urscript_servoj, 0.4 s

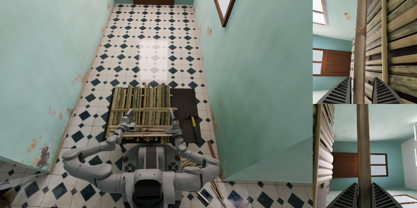R joints -47 -51 -73 -96 -25 -35 -48, 648 -181 138, 96 20 19, -19 0 98, 24. L joints 13 72 97 -126 3 38 18, 645 171 132, 91 -27 -32, -34 -2 -94, 40. Camera -122 -40 1408, 55 -1 -83, -2 -100 0
servoj([-0.8218, -0.8972, -1.2744, -1.6672, -0.4403, -0.6096, -0.8416]) # right
rq_move(204) # right
servoj([0.2340, 1.2553, 1.6843, -2.1977, 0.0563, 0.6707, 0.3182]) # left
rq_move(170) # left

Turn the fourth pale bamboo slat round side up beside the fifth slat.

servoj([-0.8317, -0.8954, -1.2585, -1.6660, -0.4505, -0.6020, -0.8350]) # right
rq_move(238) # right
servoj([0.0307, 1.2839, 1.6184, -2.2570, -0.1042, 0.7142, -0.1381]) # left
rq_move(166) # left
